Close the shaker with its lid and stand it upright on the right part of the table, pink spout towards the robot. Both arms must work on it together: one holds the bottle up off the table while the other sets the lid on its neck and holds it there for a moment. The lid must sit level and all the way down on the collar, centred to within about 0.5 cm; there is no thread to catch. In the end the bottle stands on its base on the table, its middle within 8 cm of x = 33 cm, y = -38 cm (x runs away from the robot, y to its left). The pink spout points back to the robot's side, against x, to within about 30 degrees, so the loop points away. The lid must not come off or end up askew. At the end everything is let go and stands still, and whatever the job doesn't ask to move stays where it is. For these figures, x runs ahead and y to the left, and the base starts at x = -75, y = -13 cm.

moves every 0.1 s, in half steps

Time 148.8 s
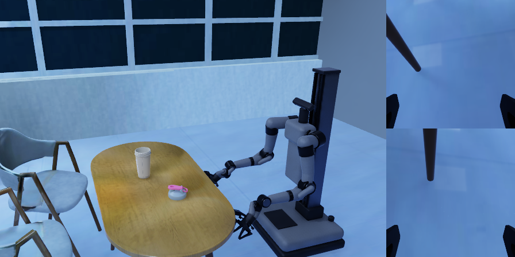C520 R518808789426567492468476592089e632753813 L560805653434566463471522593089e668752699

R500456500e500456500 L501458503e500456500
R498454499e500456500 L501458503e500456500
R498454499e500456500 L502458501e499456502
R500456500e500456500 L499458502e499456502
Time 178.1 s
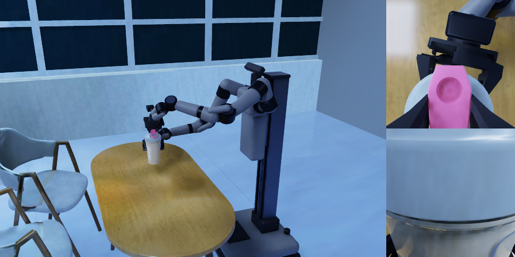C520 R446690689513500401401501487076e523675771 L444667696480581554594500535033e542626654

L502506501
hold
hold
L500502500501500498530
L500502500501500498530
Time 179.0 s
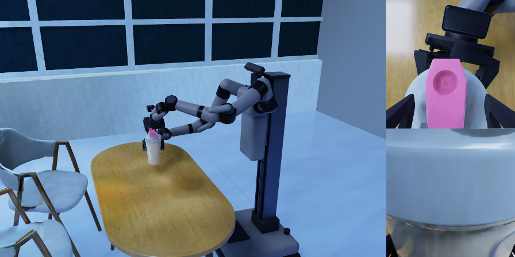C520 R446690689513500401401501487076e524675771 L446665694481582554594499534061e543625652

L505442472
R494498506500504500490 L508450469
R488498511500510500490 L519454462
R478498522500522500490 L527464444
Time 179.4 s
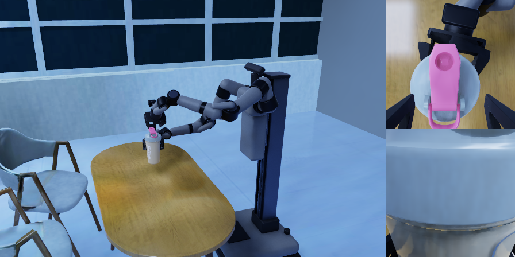C520 R445689689510500400400500490076e525676772 L448657688481582554594500534061e546621648

R470502532500532500490 L530476434
R465508543499538497490 L533484431
R462508546499540497490 L536488430
R477504530499526497490 L521492454
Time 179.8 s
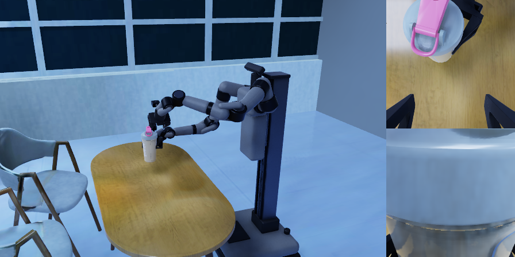C520 R439689696486500401401500514076e531681776 L454655675480582553594500535061e553620641

R478502529501526498490 L518494464
R465500537500536500490 L521490467
R460500546500542500490 L518488470
R462506546501542498490 L509490471e516480489
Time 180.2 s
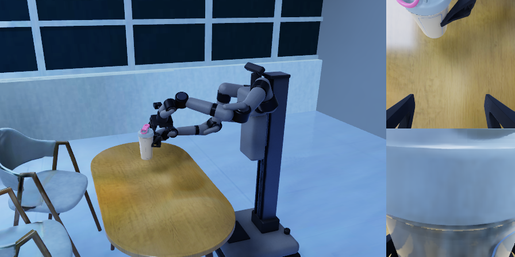C520 R432688702463500407407500537076e535685778 L458655669480582554594500535061e557620637

R464508545501540498490 L505490491e509480497
R462506546500540500490 L501490496
R460502544500542500490 L497484497
R463498543498542499490 L495484496
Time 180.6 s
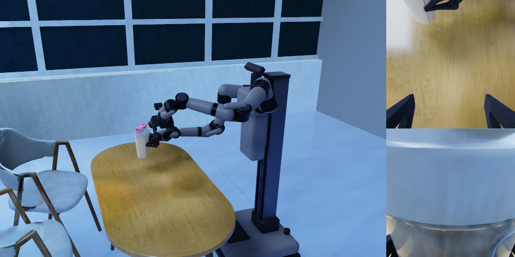C520 R424690710438500421421500562076e539688776 L459656669482582554594498534061e558619637

R463498543498542499490e510508489 L497484497
R462500544500542500490e507504485 L499490497
R465506543502540501490 L498492499
R466512539500540500490 L498496499
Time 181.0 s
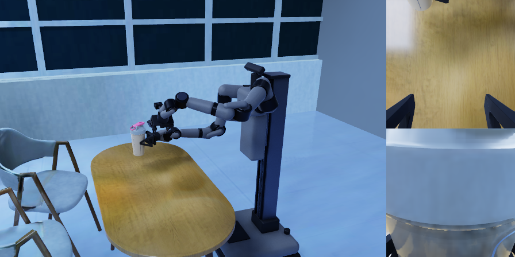C520 R417690719418500442442500582076e540689772 L459655669481582554594499534061e558618637

R465532541499542497490
R465546543499540497490
R478528529500524500490 Le502486501
R479518525499522502490 Le502484501
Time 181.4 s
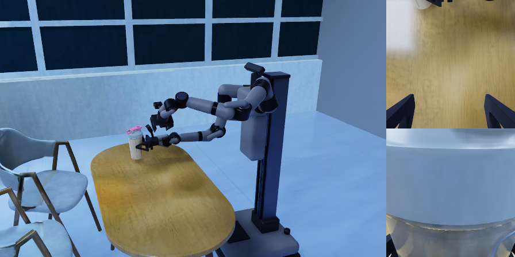C520 R411697725408502461461500592076e539689766 L458654669481582554594499535061e558617637

R475514530499524504490 L502496501
R477522526500524500490
R487516519500516500490
R489506515499514502490
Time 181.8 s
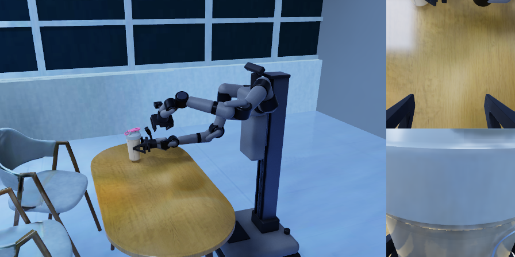C520 R408701728404501473473501596076e537688762 L458654669481582554594499535061e558616637

R487506519499514502490
R487508519500512500490
R491508514500510500490
R494508511501508503490e499496477
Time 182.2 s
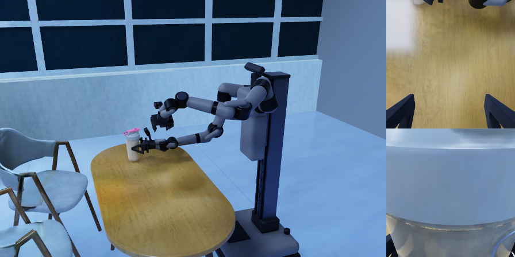C520 R406703731402501480480500598076e535686759 L459654669481582554594499535061e558616637

R497508510e499496477
R499512504
R500514500
R501512504
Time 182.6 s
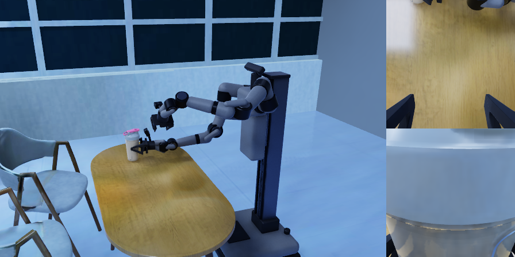C520 R405703731402499482482500598076e535686756 L459654669481582554594499535061e558616637

R503512503
R503512503 Le501488503
R503512503 Le501488503
R503512503 L499496497
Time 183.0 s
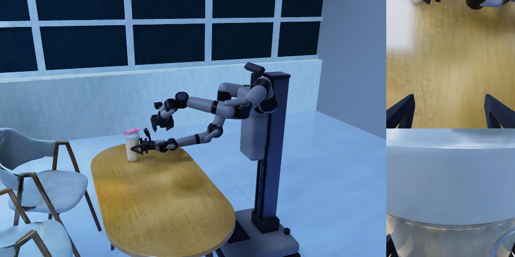C520 R405703731402499481481500598076e535686756 L459655669481582554594499534061e558615638

R503512505
R503512505
R503510503
R501508503
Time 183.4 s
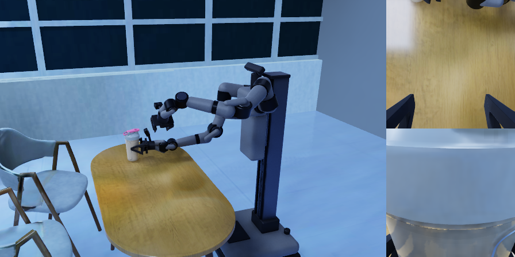C520 R405703731402499481481500598076e535686756 L459655669481582554594499535061e558615638

R501508503
R501508503
R501506503
R501506503
R501504503
R502504501
R502504501
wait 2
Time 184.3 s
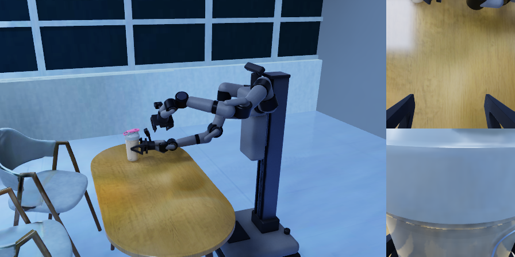C520 R405703731402498482482500598076e535686756 L459654669481582554594499535061e558615638

R502502501499500497516
R502502501499500497516
R502502501501500498514
R496482499
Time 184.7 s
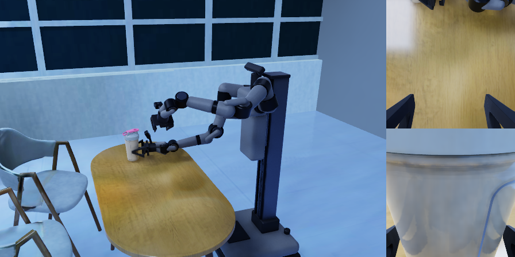C520 R407708732402502482482500598089e536686756 L459654669481582554594499535061e558615638

R491470495498500506500
R493476496
R496488499
R502494501
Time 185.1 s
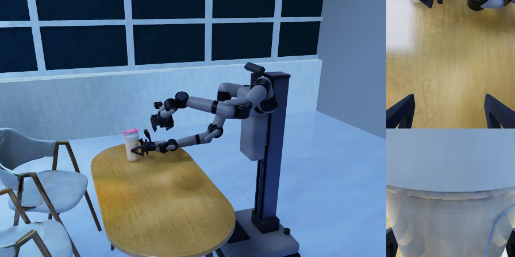C520 R406706731402501482482500598089e536686756 L459654669481582554594499535061e558615638

R504494501
R522496503
R540500507
R560504509
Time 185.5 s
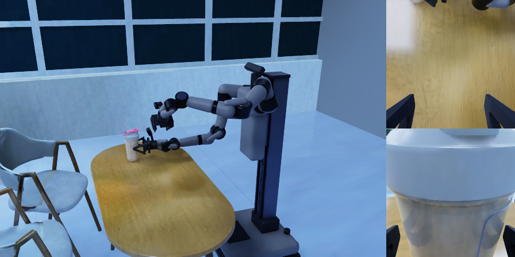C520 R410703732402499481481500598089e541690758 L459654669481582554594499535061e558615638

R573504515e582544506
R565500515e574534499
R566482511
R571456509
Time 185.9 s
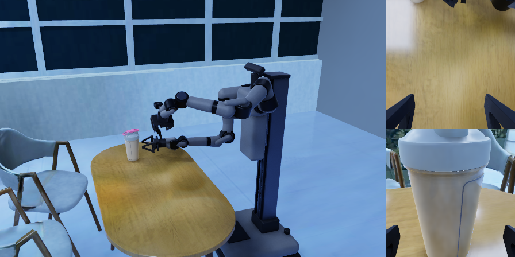C520 R423699735402500482482501598089e555697759 L459654669481582554594499535061e558615638

R558450504
R537474508
R518498502
R509502499e512500489
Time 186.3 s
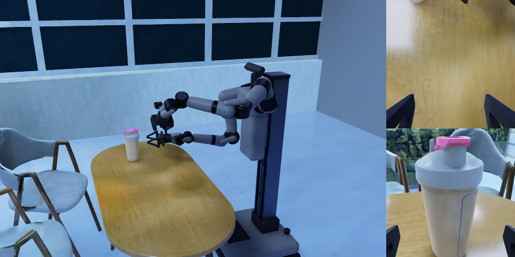C520 R430694736402500481481501598089e562699761 L459654669481582554594499535061e558615638

Re506498487
hold
hold
hold
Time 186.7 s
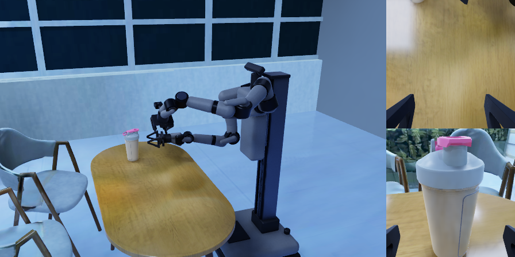C520 R430694736402500482482501598089e562699760 L459654669481582554594499535061e558615638

hold
hold
hold
hold
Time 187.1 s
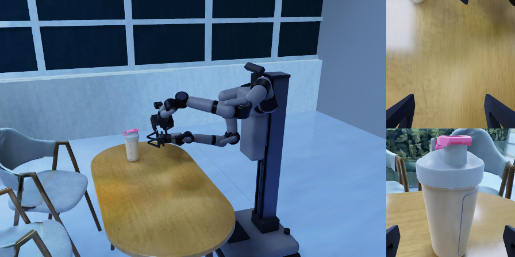C520 R430694736402500482482501598089e562699760 L459654669481582554594499535061e558615638

hold
hold
hold
hold
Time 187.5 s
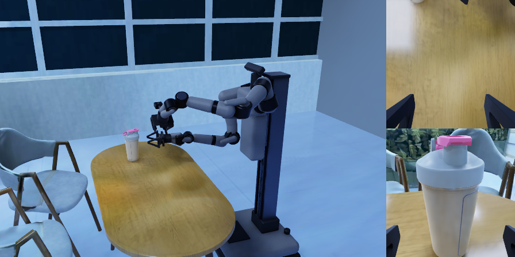C520 R430694736402500482482501598089e562699760 L459654669481582554594499535061e558615638

hold
hold
hold
hold
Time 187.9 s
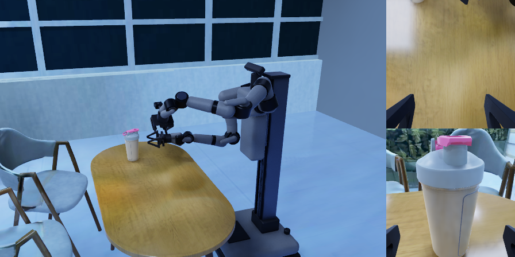C520 R430694736402500482482501598089e562699760 L459654669481582554594499535061e558615638

done
